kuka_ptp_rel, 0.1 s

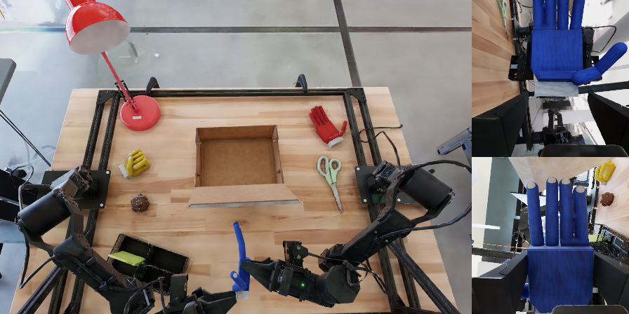R joints 46 121 62 70 65 74, -235 -19 203, 32 94 7, 12 3 -99, 61. L joints -52 128 78 51 -72 -81, -298 13 196, 34 -94 0, -13 -4 99, 61. Camera -253 8 834, 40 -2 -92, -2 -100 1

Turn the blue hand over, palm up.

R: GRIP(20.1)
L: PTP_REL {A1 0.40, A2 0.44, A3 0.50, A4 0.87, A5 0.21, A6 0.75}
L: GRIP(65.5)
